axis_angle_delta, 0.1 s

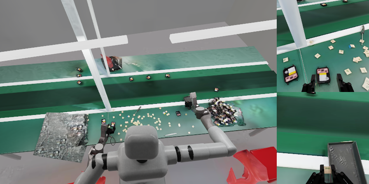R 514 -484 64, 77 6 -64, 9 -100 2, 14. L 352 231 57, 85 -31 -42, -34 -94 0, 46. Camera -179 17 1318, 57 -3 -82, -9 -100 -2

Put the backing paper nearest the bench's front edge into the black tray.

right position: 3.0 -3.1 -0.4; rotation: 0.08 -0.04 -1.00 10.8; gripper: 0.9
left position: 0.0 0.0 0.0; rotation: 0.06 -0.99 -0.14 0.1; gripper: 4.6
